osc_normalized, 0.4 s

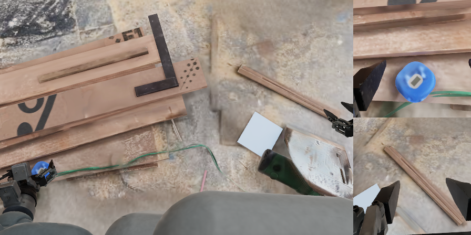R 408 -400 232, 69 33 -64, 43 -90 0, 59. L 203 507 131, 63 20 -75, 29 -96 -1, 95. Camera 101 59 1191, 25 1 -97, 5 -100 0

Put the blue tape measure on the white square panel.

[0.000, 0.000, 0.000, 0.000, 0.000, 0.000, -0.19, -0.082, 0.025, -0.036, -0.010, -0.010, 0.043, -0.88]
